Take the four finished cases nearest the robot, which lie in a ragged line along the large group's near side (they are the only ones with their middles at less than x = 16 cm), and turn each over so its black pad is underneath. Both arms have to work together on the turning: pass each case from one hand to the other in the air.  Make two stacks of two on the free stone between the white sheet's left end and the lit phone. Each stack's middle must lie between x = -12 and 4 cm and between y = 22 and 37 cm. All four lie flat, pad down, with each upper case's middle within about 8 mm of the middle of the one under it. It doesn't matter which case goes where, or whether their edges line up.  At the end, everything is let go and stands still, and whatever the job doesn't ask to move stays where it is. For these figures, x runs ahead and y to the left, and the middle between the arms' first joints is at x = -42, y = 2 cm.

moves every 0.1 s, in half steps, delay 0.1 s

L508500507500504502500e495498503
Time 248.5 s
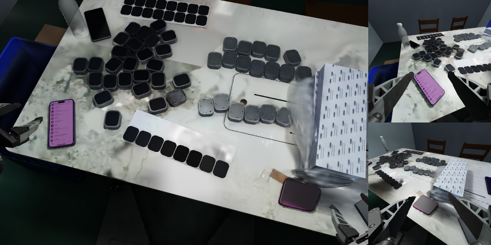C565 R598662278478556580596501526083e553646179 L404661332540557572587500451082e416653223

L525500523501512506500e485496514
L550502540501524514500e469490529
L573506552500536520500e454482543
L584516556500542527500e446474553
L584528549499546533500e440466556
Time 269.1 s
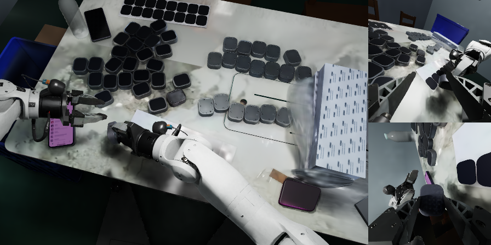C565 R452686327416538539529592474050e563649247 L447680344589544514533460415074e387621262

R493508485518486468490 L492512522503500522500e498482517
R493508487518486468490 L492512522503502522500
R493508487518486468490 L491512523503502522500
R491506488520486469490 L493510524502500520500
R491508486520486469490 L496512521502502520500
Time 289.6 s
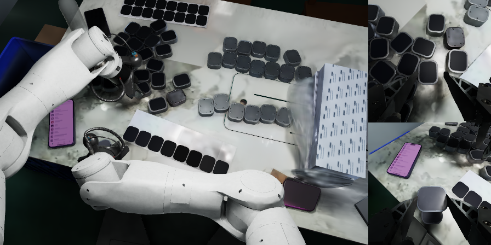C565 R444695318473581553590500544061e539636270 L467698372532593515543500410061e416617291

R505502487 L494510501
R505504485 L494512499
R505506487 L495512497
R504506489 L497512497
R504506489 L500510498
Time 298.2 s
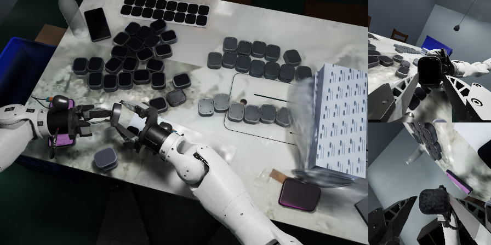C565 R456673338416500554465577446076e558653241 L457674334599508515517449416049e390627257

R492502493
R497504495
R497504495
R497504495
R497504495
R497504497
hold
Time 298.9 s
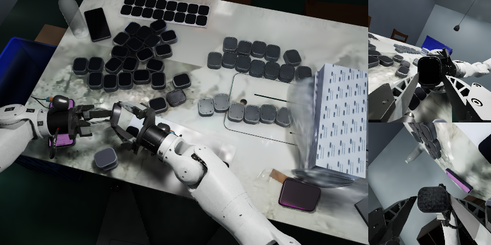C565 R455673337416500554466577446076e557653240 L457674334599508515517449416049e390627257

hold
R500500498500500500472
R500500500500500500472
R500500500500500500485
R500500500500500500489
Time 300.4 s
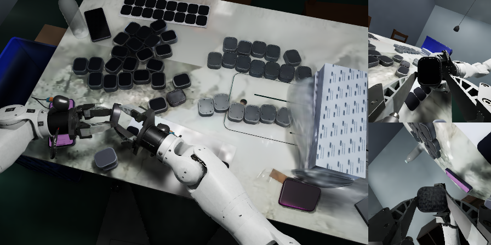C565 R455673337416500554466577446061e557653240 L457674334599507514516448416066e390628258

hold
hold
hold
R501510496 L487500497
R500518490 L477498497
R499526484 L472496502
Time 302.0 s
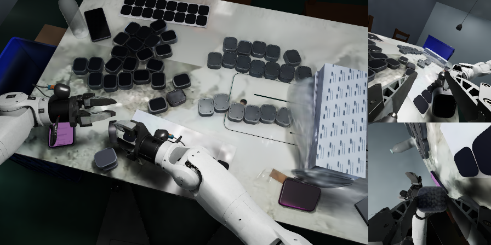C565 R451685328412521543502591459061e561651243 L457675343598514513519450415067e394627265

R483500489518488470490 L517502523505504525500e490470519
R481496490518486470490 L517500521505506525500
R482496492518486470490 L517500521505504523500
R480494494520486471490 L519502522505504523500
R478492492518486471490 L519504521505504525500
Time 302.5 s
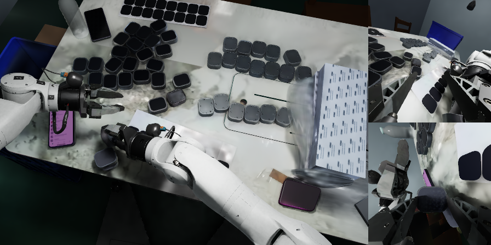C565 R447687326417540538533591476061e562648249 L461677348593536511526458413067e393622269

R478492494518488471490 L519504521507504525500
R476490495518488471490 L518504519507506523500
R476492495518486470490 L520506518505504523500
R477492497518486470490 L525506519505504523500
R479492498518486471490 L524506515505506523500
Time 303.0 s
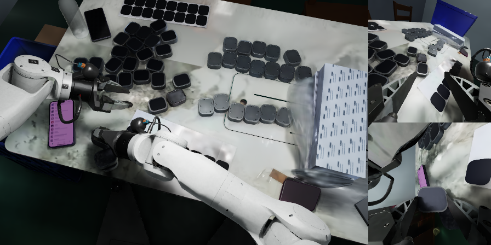C565 R443687324427557537560580495061e558644258 L466680353583556509532468411067e394619273

R477492497518486471490 L524508515505506523500
R477494499518486470490 L524508515507504523500
R477496497518486470490 L524508515507504523500
R480500500518486470490 L523510513505506523500
R480502500516486470490 L525512513505506523500
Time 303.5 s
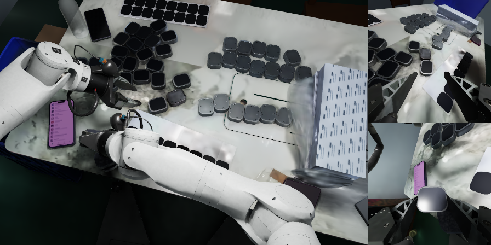C565 R437687323440570538579559515061e550639266 L470684356568573509534479408067e398617278

R482504504518488470490 L525512511505506523500
R483506506518488471490 L524512509505506523500
R484510503516486470490 L524514509505504523500
R487512507516488470490 L524514507505504522500
R491506506511492483490 L517506504505504513500
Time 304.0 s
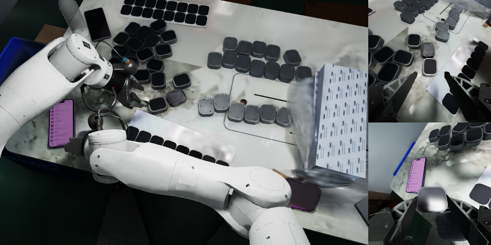C565 R433689324456578544589533531061e539634272 L475689358551586509534490407067e404616284

R495508503509494484490 L515506505504504511500
R497510507512492479490 L511512506503502516500
R492506502512490481490 L515512503503504516500
R499510506511494483490 L513510503503504514500
R499510504511494483490 L511510504503502512500
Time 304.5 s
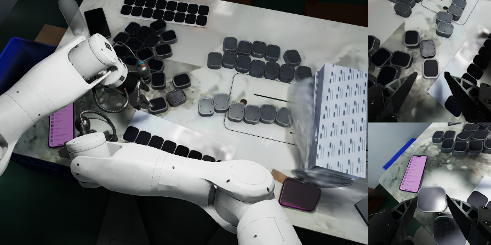C565 R432692325465580548591515539061e532631274 L478692359540591510532496405067e408616287

R499508504509492484490 L511508504502502510500
R497506505507494486490 L511508502502502508500
R499506506506498490490 L509508502
R498508502503498495490 L507508503
R501508504503498495490 L505508503
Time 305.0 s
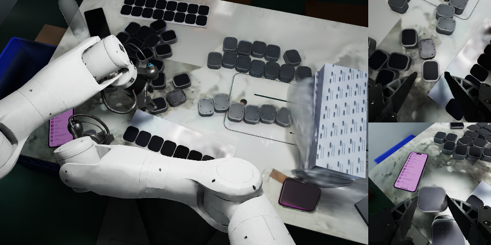C565 R432694326472581551590504543061e527629274 L481694359535593511532499405067e412616289

R498508502 L506508501
R498506502502498498490 L506508499500500502500
R498506502501498496490 L504508499
R498504500 L504508499
R498502502 L502508500
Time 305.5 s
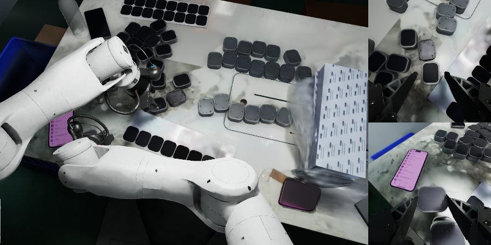C565 R432696326473581552589501545061e526629274 L482695359534593511532500405067e413617290

R501504504 L504508499e501492504
R498506502 L504508499e501492506
R498506502 L502504502
R500506500 L504504501
R500508500 L506506501
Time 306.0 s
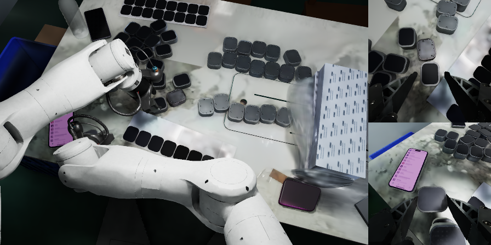C565 R432697327474581552589500545061e525629274 L483697359534593511532500405067e414616290

R498508500 L506508499
R498508500 L503508497
R498504498 L502506498
hold
hold
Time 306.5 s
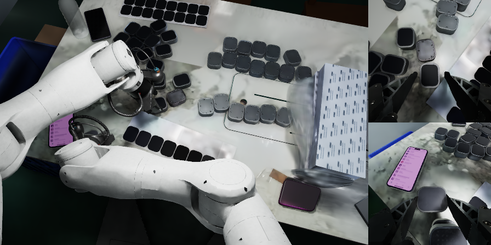C565 R432698327474581552589500545061e525629274 L484698359534593511532500405067e414617291

hold
R498504500 L502506500
R498506500 L502510500
R500506502 L500512498
R500506500 L500510498
R500506500 L500508500
R500506500 L500508500
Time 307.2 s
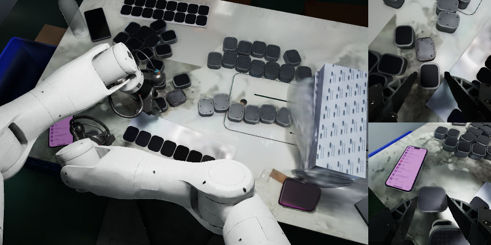C565 R432700327474581552589500545061e524629273 L484700359534593511532500405067e415617290

R500506500 L500510500
R498506500 L500510500
R498504500 L500508500
R500502500 L498506500
R500504498 L498506500
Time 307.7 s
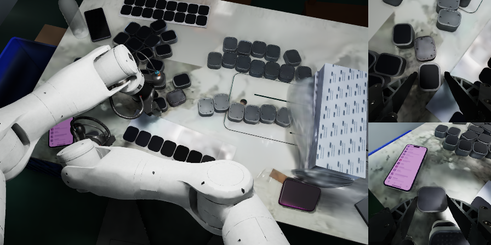C565 R432701327474581552589500545061e524630273 L484702359534593511532499405067e416618290

R500506498 L498508500
R500506500 L500508500
R500506500 L500508500
R498506500e498510492 L500508500
R498504500e498510492 L498508500
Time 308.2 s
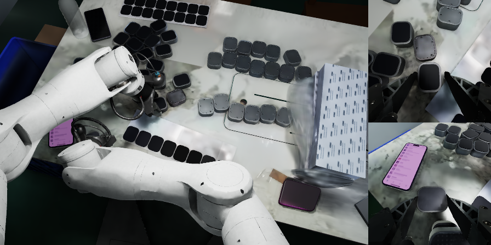C565 R432702327474581553589500545061e524630273 L484703359534593511532500405067e416619290

L498504500
Le499490504
Le499490504
L497496503
L498496502
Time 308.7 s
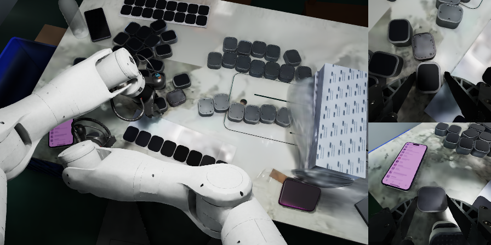C565 R432703327474581552589500545061e524631272 L484704359534593511531500405067e416618291

hold
hold
hold
hold
hold
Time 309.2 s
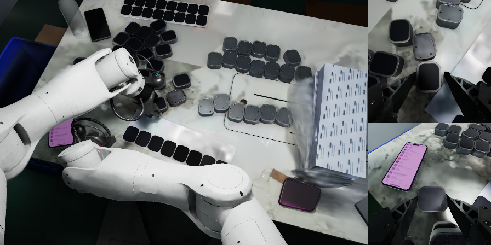C565 R432703327474581552589500545061e524631272 L484704359534593511531500405067e416618291

hold
R500500500502500500517 L500500502500500500471
R500500500502500500517 L500500502500500500471
R502500498500500500511 L500500500500500500483
L502500500500500500489
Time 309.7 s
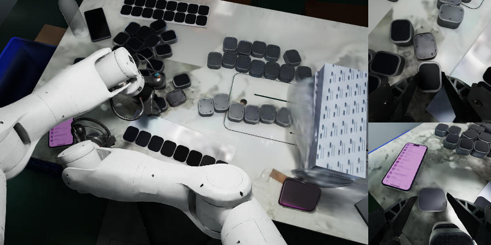C565 R432702327473581553589500545076e524631272 L484704359534593511532500405049e416618291

L502500500500500500489
L500500500500500500489
R502490498 L500490500
R503478495 L500478500
R501470496497502507500 L500470502
R502468498494504511500 L498468502
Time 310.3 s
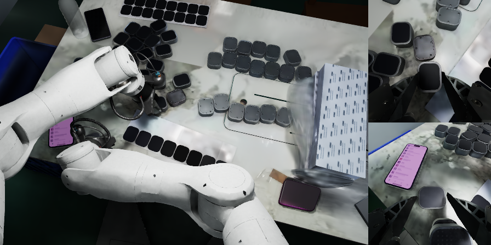C565 R432700326473581552590501545076e526632272 L484701359534593511532500405049e415617291

R508470498490508521500 L492472500500498490490
R512470497486512530500 L483476498498496480490
R518478496482514532500 L472486494495496478490
R517482494482514532500 L472490492495496478490
R522484495482514532500 L472490492495494477490
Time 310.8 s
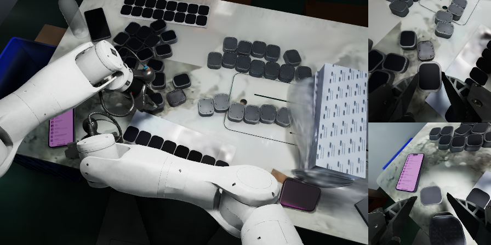C565 R436694325458579545590529533076e539635271 L481695358548587510533493406049e408616287

R524486497482512532500 L471490490495494477490
R526488498482512532500 L471492490495496478490
R526490498482514532500 L471492488495496478490
R527492500482514532500 L471492490495494478490
R527494500482514532500 L469494490495494478490
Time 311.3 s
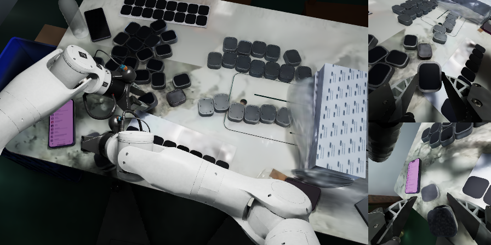C565 R441691324442572539581556518076e552639265 L476691356564576509533483407049e401617282

R529494502482514532500 L471492488495496478490
R527494502482514532500 L471492488495496478490
R528494506482514530500 L473492487495496478490
R528494504484514530500 L472492486495496478490
R530494506484514532500 L472492486495494478490
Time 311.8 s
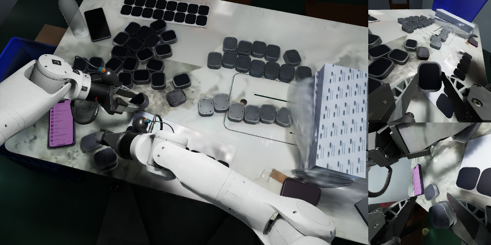C565 R449689324426557536560580496076e562644256 L470688353579560509531472409049e397619276

R530498506482514532500 L473492487495494478490
R530498508482514530500 L474492485495496478490
R528498508482512529500 L476490485495496478490
R529496512484512530500 L476490483495496478490
R530496514484514530500 L478490482495496478490
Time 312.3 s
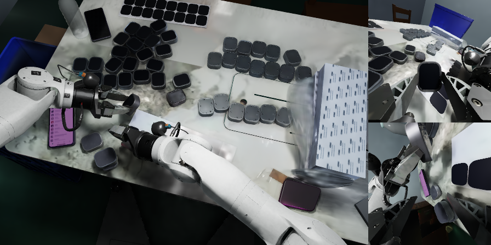C565 R454688326417541537535591479076e567646248 L465684349589544510528464411049e395621273

R528498514482514529500 L478490482493496479490
R524494517482514530500 L480488482495496478490
R523490520484514530500 L482486483495494478490
R518492519484514528500 L486488481495496478490
R511494514489508517500 L489496486497498488490
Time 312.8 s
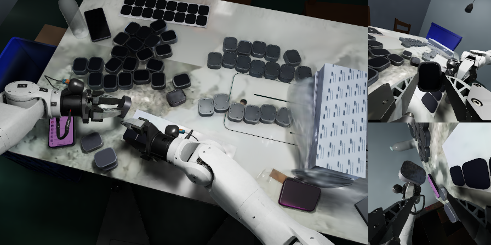C565 R461685330412521543503592460076e567649243 L460679345596524512522454414049e394624269

R505492515490508519500 L491494486497498486490
R505484522486512528500 L492484483497496478490
R503486522484512530500 L489488480496496480490
R501484524484512530500 L493486475496498482490
R499484523486512528500 L493484477498498490490
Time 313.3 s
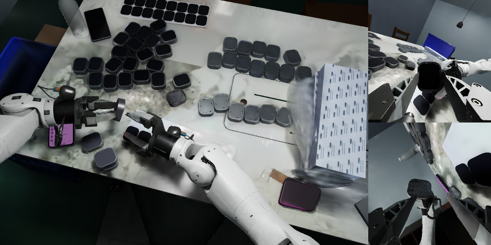C565 R461682335413507549478584450076e563651241 L458676341599509514517449416049e393625266

R496484521487512525500 L495486475
R492484520491508514500 L497482476
R490484521495502507500 L497484476
R497488515 L497490484
R502494510 L497498495
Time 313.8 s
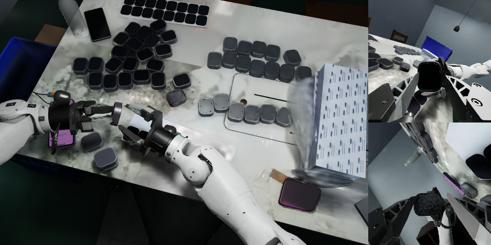C565 R459678339415500553466576445076e558653241 L458672336599508514516448416049e389623261

R503498503
R501496504
R501496504
R501496504
R500496502
hold
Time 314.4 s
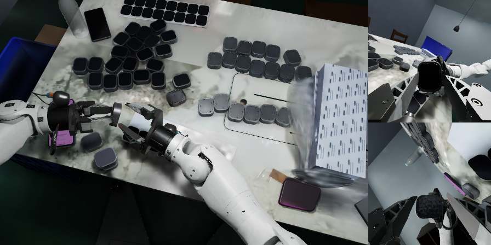C565 R459678339415500553466576445076e558653242 L458672336599508514516448416049e388623261

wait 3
R493492497
R484484493
R479480490
R479480488
R479482488
R488492490
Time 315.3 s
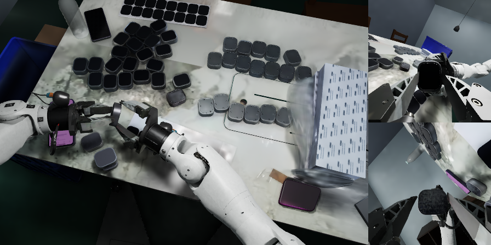C565 R456673338416500554465577446076e558653241 L458672336599508514516448416049e388623261

R494500493
R497506495
R497506495
R497506495
R500504498
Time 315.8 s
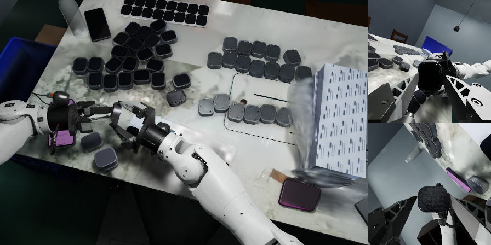C565 R455673337416500553465576446076e558653241 L458672336599508514516448416049e388623261

hold
R500500498500500498473
R500500498500500500473
R500500498502500500485
R500500500500500500489
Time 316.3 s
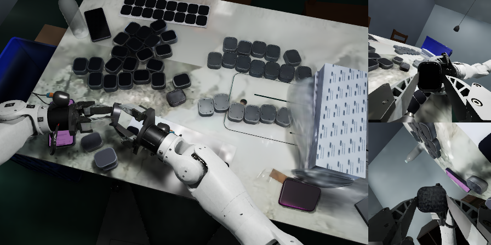C565 R455673337416500554466577446061e558653241 L458672335599508514516448416049e388623261

R500500500500500500489
R500500500500500500489
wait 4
L500500500500500498515
L500500500500500498515
L502500498500500500511
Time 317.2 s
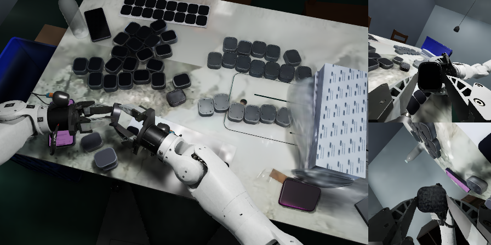C565 R455673337416500554466577446061e558653241 L457672336599508515516448416057e388623261

hold
hold
hold
hold
R501508494 L489500498
R499520488 L481498498
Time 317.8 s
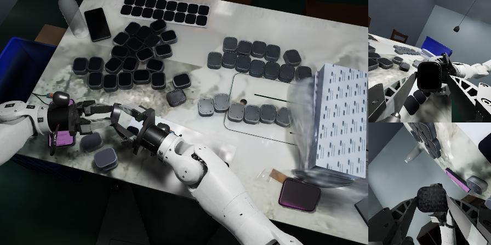C565 R455673337416500554465577446061e558653241 L457672335599507514516448416063e388623260

R499528486504496489490 L475498499
R497526486508492480490 L475498497
R494518491515490474490 L476498503503500503500
R490516494518488470490 L480500511504502507500
R487514495518486468490 L483500516506502511500
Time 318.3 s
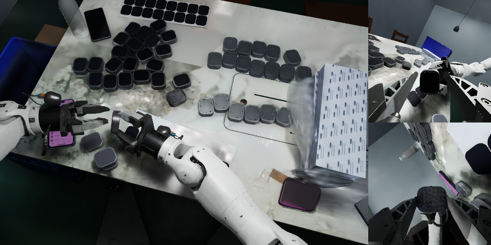C565 R453680333413511548484586452061e560652243 L451672336599510514517450415063e387622261

R485512497520486467490 L486500519509502512500
R485510499520486467490 L486500519511504514500
R485510499518488468490 L486500519511504514500
R484510499520488469490 L488500519509502512500
R481510498520486469490 L488500519509502512500
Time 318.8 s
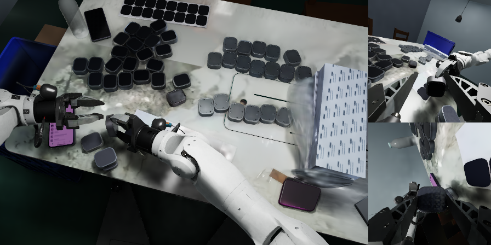C565 R450684332414530541517593467061e561648250 L448672340597520513520459411063e388620264

R482508500518486468490 L488500521509502512500
R480506502518486468490 L489500523509502512500
R480504500520486469490 L490502521509504512500
R480506500520486469490 L492502520511504512500
R480508500518486468490 L492500520511504512500
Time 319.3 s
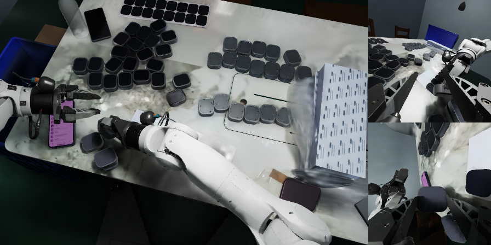C565 R445688332421549537547587486061e558644258 L444673345595530512522469408063e388618267

R480506502518488468490 L492500520509502512500e501482514
R482506504520488467490 L492500520509502512500e499482515
R480506502520486467490 L490500521509502512500
R480506502518486468490 L488502521509502512500
R482508502518486468490 L492502520509502512500
